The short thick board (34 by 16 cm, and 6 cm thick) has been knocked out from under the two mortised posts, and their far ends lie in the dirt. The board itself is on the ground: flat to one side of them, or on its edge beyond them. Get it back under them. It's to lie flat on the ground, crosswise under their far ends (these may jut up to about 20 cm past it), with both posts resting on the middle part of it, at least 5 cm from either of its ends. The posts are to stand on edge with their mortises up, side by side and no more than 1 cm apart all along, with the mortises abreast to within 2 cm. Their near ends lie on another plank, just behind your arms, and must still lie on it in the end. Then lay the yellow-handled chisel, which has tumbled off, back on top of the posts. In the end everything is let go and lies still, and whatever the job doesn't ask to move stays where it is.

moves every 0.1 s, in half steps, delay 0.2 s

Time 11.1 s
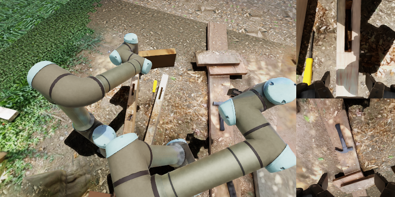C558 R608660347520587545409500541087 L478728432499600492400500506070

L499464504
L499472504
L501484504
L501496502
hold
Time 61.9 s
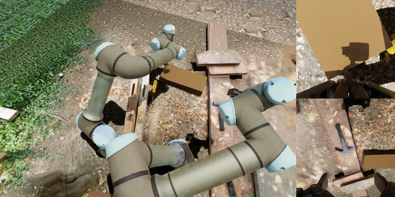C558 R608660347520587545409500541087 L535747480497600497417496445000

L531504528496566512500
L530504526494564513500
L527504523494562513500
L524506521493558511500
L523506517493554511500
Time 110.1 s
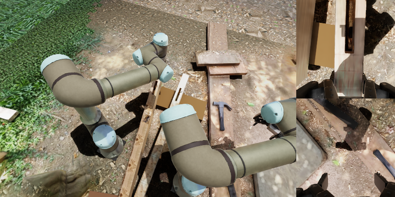C558 R647702323500600500435500576087 L519715422501600504403500526046

L531502491500504500490
L531502491500506500490
L533502491
L529502492501504502490
L528502490500504500490
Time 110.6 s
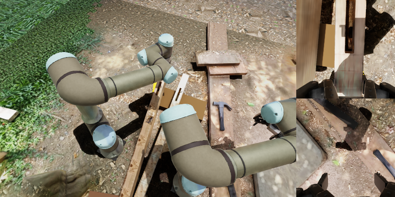C558 R647702323500600500435500576087 L526715420501600503404500529046

L528502490
L530502490500504500490
L532502489501504502490
L530502490501506502490
L530504490
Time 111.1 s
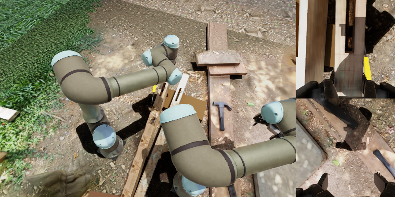C558 R647702323500600500435500576087 L533715418502600504405500532046

L526504491498504501490
L525510492494504496490
L525516492492506490490
L525522493491506486490
L523524494492506488490
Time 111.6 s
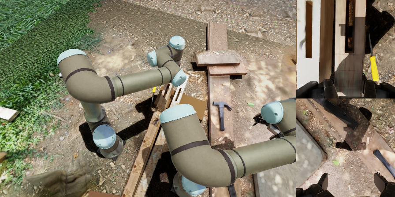C558 R647702323500600500435500576087 L540716415503600502407502536046

L514520497493504492490
L508516499496502493490
L501514502
L501516502497500499490
L499514503
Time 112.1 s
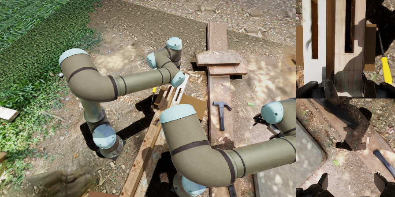C558 R647702323500600500435500576087 L544720414511599497408511539046

L498512501
L498506501498500501514
L496504501498500501508
L496502501498500501508
L497502499500500500505
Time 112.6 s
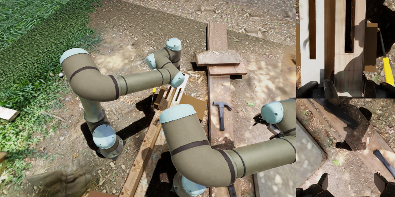C558 R647702323500600500435500576087 L544721415511599496409512539048

L496498499
L496494499
L496490499
L496486501
L496486501
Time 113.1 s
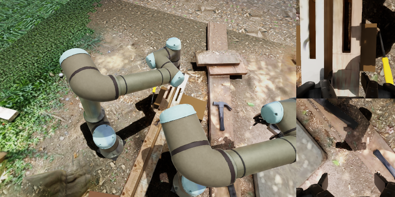C558 R647702323500600500435500576087 L544720415511599496409512539054

L496486501
L498484501
L498480501
L498476501
L496476499
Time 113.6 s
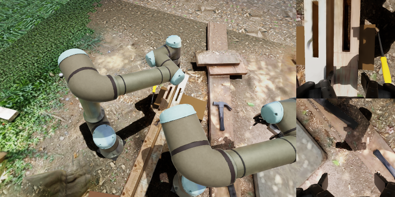C558 R647702323500600500435500576087 L543717415511599496409512539054

L496474499
L496472501
L496468501
L494468502
L496474501
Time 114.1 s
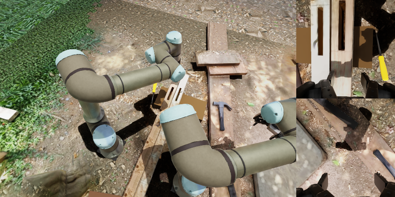C558 R647702323500600500435500576087 L543710415511599496409512539054

L496488501
hold
hold
hold
hold
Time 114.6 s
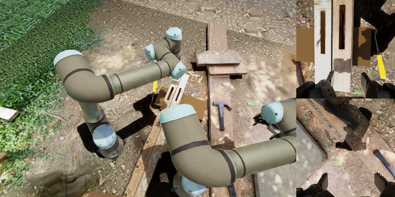C558 R647702323500600500435500576087 L542706416512599496409512539054

L460530537500490506500
L380582605503470516500
L343602628505460520500
L394566579502474512500
L469520521501492504500
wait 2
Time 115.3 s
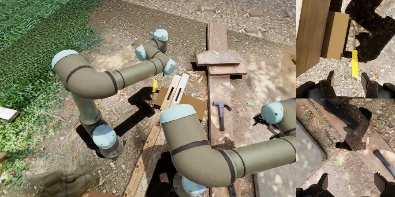C558 R647702323500600500435500576087 L521720433503600499402503521054

hold
hold
L499524504
L494582519501496502500
L481650530499494504500
L467690533499490504500
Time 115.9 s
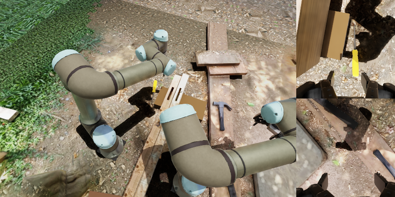C558 R647702323500600500435500576087 L521722433503600500402503521054

L458680521499492504500
L465628510501494504500
L480560503
L494516502
hold
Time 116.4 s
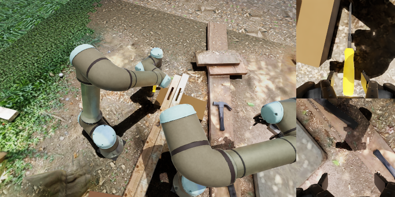C558 R647702323500600500435500576087 L515757438500600500401500516054

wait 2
L501512502500500500494
L501522504500500500494
L501530504500500500494
L499528504
L499526503
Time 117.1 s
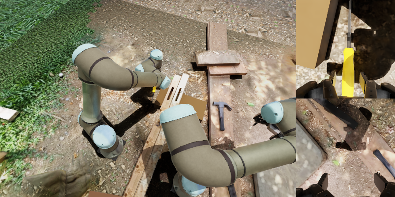C558 R647702323500600500435500576087 L515760439500600500401500516049

L499516503
L500514500
L501512502
L501510502500500500460
L500504500500500500460
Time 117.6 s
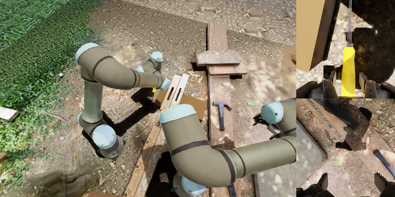C558 R647702323500600500435500576087 L515764439500600500401500516048

L500500500500500500460
L500500500500500500468
L499500498500500500473
L500500500500500500473
L500500500500500500473
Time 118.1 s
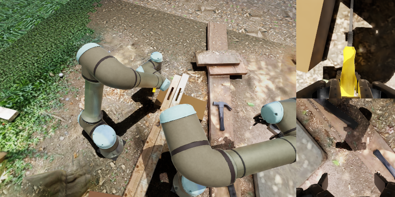C558 R647702323500600500435500576087 L515765439500600500401500516027

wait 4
L500488500
L500476500
L500466500
L501464502
L501464502
L503476501
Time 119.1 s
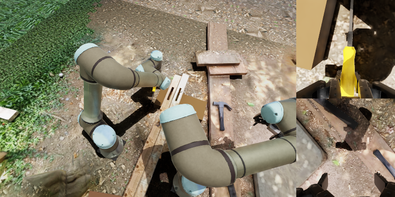C558 R647702323500600500435500576087 L515761439499600500401499516027

L501490502
L501498502
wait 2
L502478493
L501424472499502498490
L496360440499504498490
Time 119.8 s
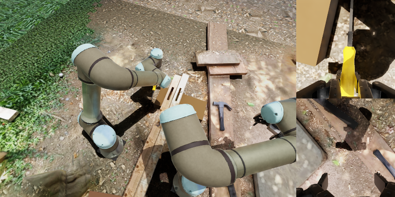C558 R647702323500600500435500576087 L515758439499600500401499516027

L485316412500506500490
L469310398
L460338404502504499490
L466392431
L482454466
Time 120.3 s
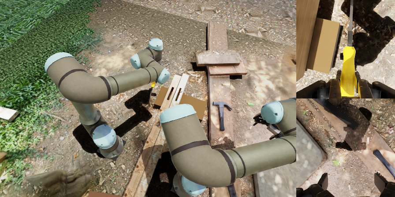C558 R647702323500600500435500576087 L511725423499600500402499519027

L495490491
hold
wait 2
L552490486500506500490
L664466448500514500490
L761446397500522500490
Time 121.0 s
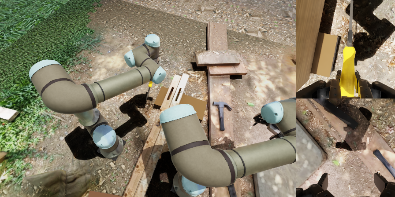C558 R647702323500600500435500576087 L508715416500600500402500520027

L691462417500516500490
L625476432500512500490
L543492472
L535494478
hold
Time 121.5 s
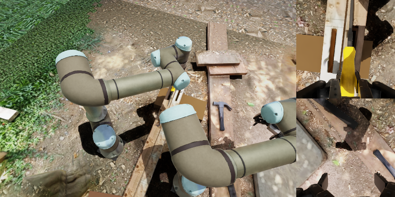C558 R647702323500600500435500576087 L546707401500600500405500531027

hold
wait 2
L498512501
L500524500
L500528500
L500522500
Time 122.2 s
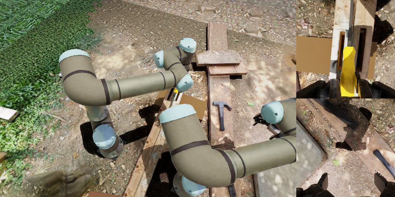C558 R647702323500600500435500576087 L548708400500600500405500532027

L500516500
L500514500
L500512500
L500508500499500503523
L500504500499500503523
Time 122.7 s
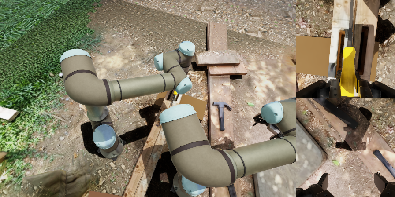C558 R647702323500600500435500576087 L548712400501600500405500532027

L500502500500500500523
L500500500500500500517
hold
hold
hold
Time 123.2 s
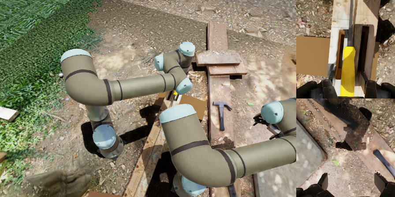C558 R647702323500600500435500576087 L548713400500600500405500532050

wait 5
L500488500
L500476500
L503466501
L500464500
L500464500
